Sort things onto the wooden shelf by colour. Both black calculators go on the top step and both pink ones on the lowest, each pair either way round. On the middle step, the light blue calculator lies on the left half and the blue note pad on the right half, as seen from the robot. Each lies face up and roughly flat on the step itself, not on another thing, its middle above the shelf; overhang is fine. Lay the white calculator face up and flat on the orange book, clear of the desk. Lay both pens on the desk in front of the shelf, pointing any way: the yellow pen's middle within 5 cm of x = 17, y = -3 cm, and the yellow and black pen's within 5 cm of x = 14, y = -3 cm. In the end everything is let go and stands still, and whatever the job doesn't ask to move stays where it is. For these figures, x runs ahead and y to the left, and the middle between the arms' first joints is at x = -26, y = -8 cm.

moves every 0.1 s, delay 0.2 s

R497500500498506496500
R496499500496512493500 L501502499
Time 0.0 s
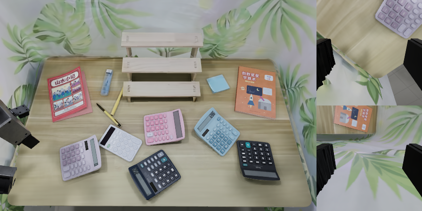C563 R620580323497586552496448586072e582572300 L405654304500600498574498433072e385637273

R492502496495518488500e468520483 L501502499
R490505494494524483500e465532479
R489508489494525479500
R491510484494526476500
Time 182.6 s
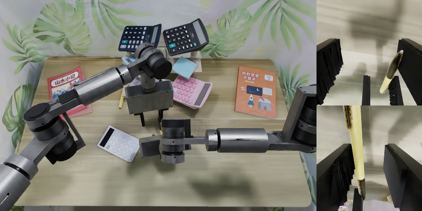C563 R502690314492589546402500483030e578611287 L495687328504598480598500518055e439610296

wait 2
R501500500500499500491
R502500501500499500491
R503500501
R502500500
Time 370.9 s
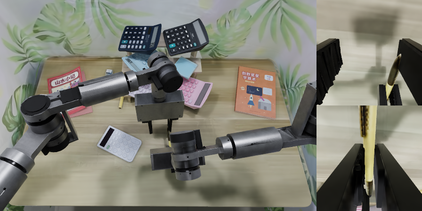C563 R511687302495590542401499490009e582609291 L502685320503598481600499510056e439605298

R499501494 L495499514505498502500
R499501494 L494499516505497502500
R499501495 L494500515505497502500
R499501495 L495500515505498502500
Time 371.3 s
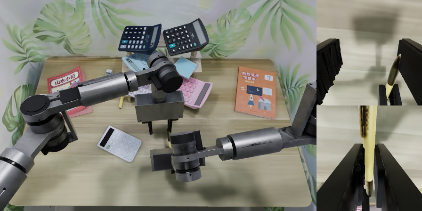C563 R511687302495590542401499490009e582609291 L502685319503598481600499510056e439605298

R500502495 L494499516505498502500
R500501495 L494499515505498502500
R499501495 L494499515505498502500
R499501494 L494499515505498502500
R499501495 L494499515505498502500
R499501495 L494500516505498502500
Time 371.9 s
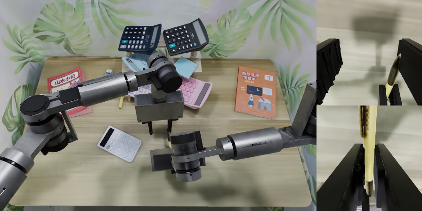C563 R511687302494590542401499489009e582609291 L502685319503598481599499510056e439605298

R499501495 L494500516505498503500
R499501495 L494499515505498503500
R499501495 L494499515505498502500
R500501495 L494499516505498502500
R500501495 L494499515505498502500
R499501494 L494499515505498502500
R499501494 L494500516505498502500
R499501495 L495500515505498502500
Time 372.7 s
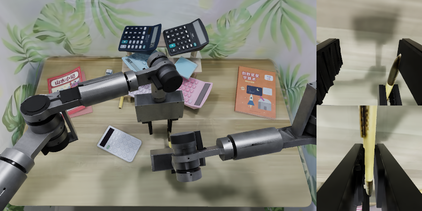C563 R511687302494590542401499489009e582609291 L502685319503598481599499510056e439605298

R499501495 L494499516506498502500
R499501495 L494499516506498502500
R499501495 L494499516505498503500
R500501495 L493499516505498503500
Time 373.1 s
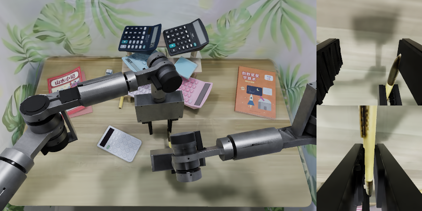C563 R511687302494590542401499489009e582609291 L502685319504598481599498510056e439605298

R499501495 L494499515505498502500
R499501495 L494499516505498502500
R500500500500500500492 L494500516505498502500
L495500515505498502500
R500501498 L494499515505498502500
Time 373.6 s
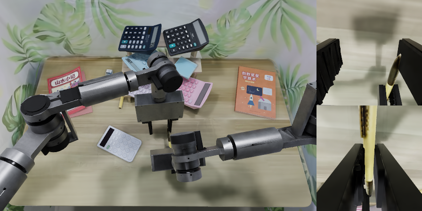C563 R511687302494590542401499489009e582609291 L502685319503598481599499510056e439605298

R499501498 L494499515505498502500
R499501498 L494499514505498502500
R499500498 L495499513505498502500
R499500498 L495500513504498502500
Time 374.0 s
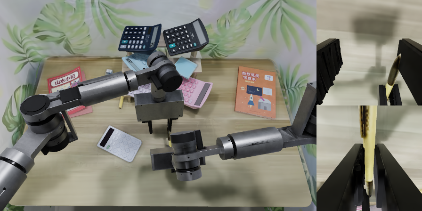C563 R511687303494590543401499489009e583609291 L502685320503598482599499510056e439605298

R500501499 L495500512504498502500
R500501499 L496499511504498502500
R499501498 L496499510503498501500
R499501498 L497499509503498501500
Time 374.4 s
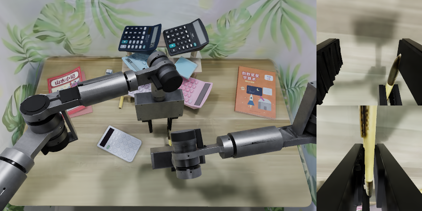C563 R511687304494590543401499489009e583609291 L502685321503598483599499510056e439605298

R500501498 L497500508502498501500
R499501498 L497500508502498501500
R499500499 L497499506
R500501498 L497499506
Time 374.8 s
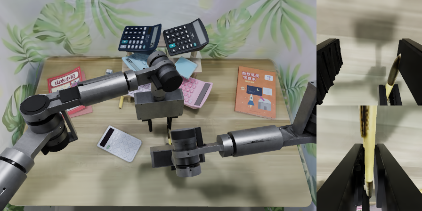C563 R511687305494590543401499489009e583609291 L502685322503599484599499511056e439605298

R499501496 L498500505
R499501496 L498500505
R500501496 L498499505
R500500497 L498499505
R499501496 L498500505
R499501496 L498500505
R500501497 L498499505
R500500498 L498500504
R499500500 L498500504
R499501501 L498499505
R499500502 L498499505
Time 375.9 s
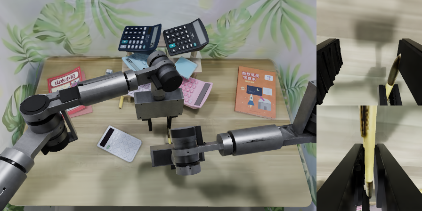C563 R511687305494590542401499489009e583609292 L502685322503599485599499511056e439605298

R499500502 L498500504
R499500502 L498500504
L499500504
R499501500 L499500503
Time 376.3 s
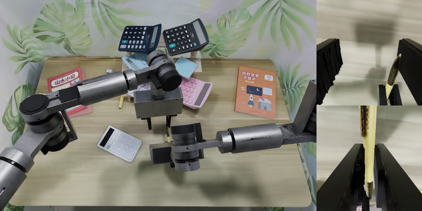C563 R511687306494591542401499488009e583609292 L501685323503599486599499511056e439605298

R499501501 L498499503
R499500501 L499500503
R500500501 L499500502
R500500501 L499499502
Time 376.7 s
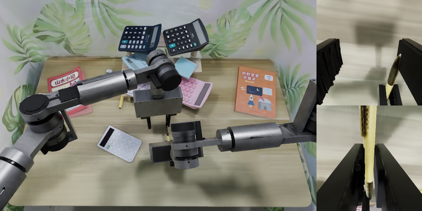C563 R510687307494591541401499488009e583608292 L501685324502599486599499512056e439605298

R500500501 L499500502
R499500501 L499500502
R499500501
R500500501
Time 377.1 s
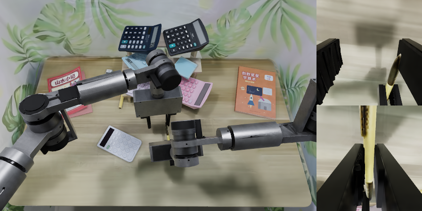C563 R510687308494591541401499487009e583608292 L500685325502599487599499512056e439605298

hold
R500500501
R499500502
R500500502
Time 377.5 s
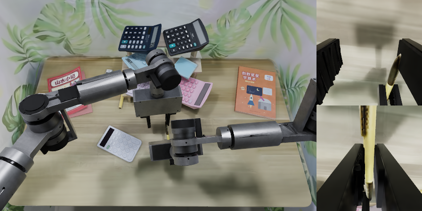C563 R510687308494591541401499487009e583608292 L500685325502599487599499512056e439604298

R500500502
hold
hold
hold
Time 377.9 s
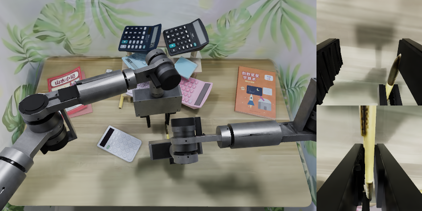C563 R510688309494591540401499487009e583608292 L500685326502599487599500513056e439604298

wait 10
R500500500500500500528
R500500500500500500528
R500500500500498499510
hold
hold
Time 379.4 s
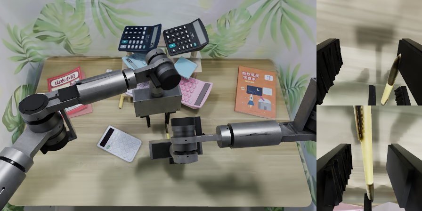C563 R510688308494592540401498489036e583608292 L500685326502599488599500516056e438604298

hold
R500494498
R501489496
R501488495
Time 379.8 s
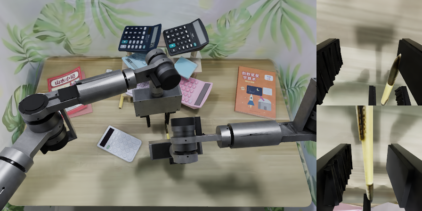C563 R510687308494592540401499488036e583608292 L500685326502599488599500515056e438604298

R500489496
R502489496
R504488495501500500500
R504488495
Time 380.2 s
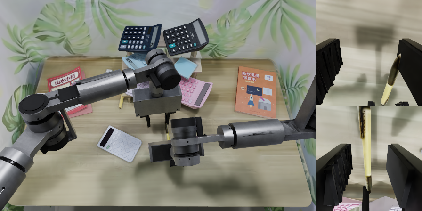C563 R510683305494592539401499487036e583606293 L500685326502599488599500515056e438604298

R504488495502499500500
R504489496
R507493497 L500500499
R512496499 L500499499501500500500
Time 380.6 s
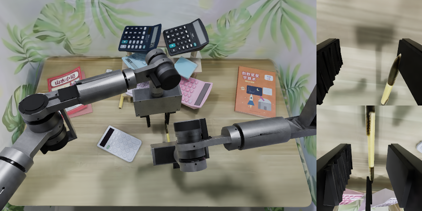C563 R512677303493591541401499487036e584604294 L500685326502599488599500515056e438604298

R513496499501500500500
R513496499 L500499499502500500500
R513497499501500500500
R514497499 L500499498501501501500
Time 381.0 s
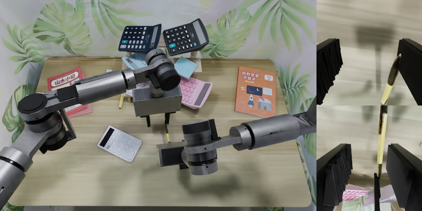C563 R516675302493591542401499487036e587603296 L500684326502599489599500514056e438604298

R511498499e507493505
R510499500501500500500e507493504 L500498499502500500500
R513499501 L500498498503500500500
R514500501501499500500 L499498498503501500500
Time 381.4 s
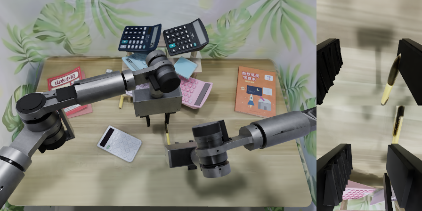C563 R522674302493590543401499487036e591601298 L500684326501600491599500514056e437604299

R514500501502500500500 L499498498503501500500
R514500500 L500498497503500500500
R513500500501499499500 L500498498503500500500
R514500500 L499498498503501501500
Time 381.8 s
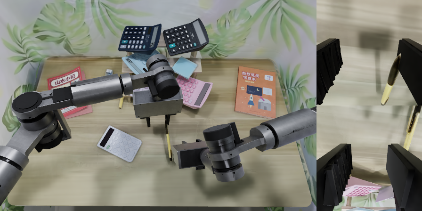C563 R527673302493589545401499486036e596600300 L500682325501600495599500513056e435604299

R511500500 L500498498503501501500
R510501500 L500498498503501500500
R510500500 L500498498503500500500
R510500501 L500499498503500500500
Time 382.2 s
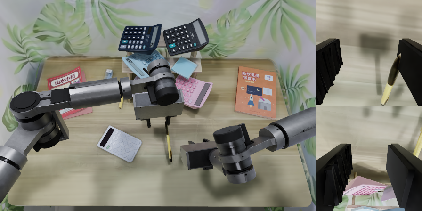C563 R533673302493589546401500486036e600599301 L500682325500600500599500512056e434604299

R509500501 L500499498
R508500500e505491503 L499499498502501500500
R508500500e504491503 L499499498
R507500501 L500499498502500500500
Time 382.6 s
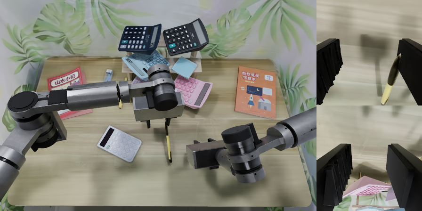C563 R537674302493589546401500486036e603599302 L500681324500600503599500511056e433604299

R506500500 L500499498
R506500500 L500499498502500500500
R505500500
R504500500 L500499498501501500500
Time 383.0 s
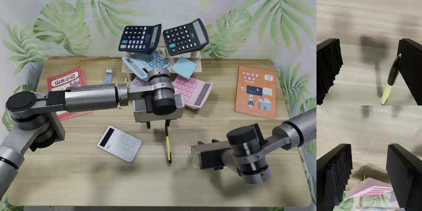C563 R540674302493589545401500486036e605597303 L500681323500600505599499511056e432604300

R503500500e501492502
R503500500e500491502 L500500499501500500500
R503499501
R503500501 L500500499501500500500
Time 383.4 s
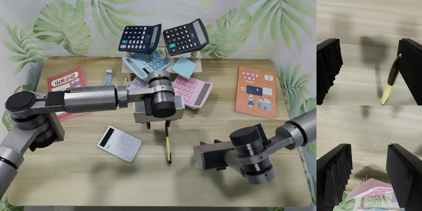C563 R542674302493589545401500486036e606595304 L500681323500600507599499510056e432604300

R503500500 L500500499
R503500500
R502500500 L500499499502500500500
R502500500e500492501
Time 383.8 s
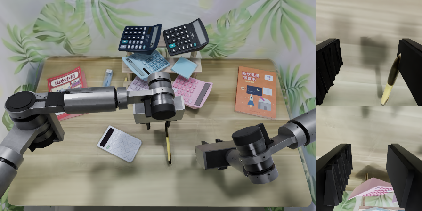C563 R543674303493589546401500486036e607594304 L500681323500600507599499510056e432604300

R503500500e500491501
R503499501
R502500501
R502500500 L500500499501500500500
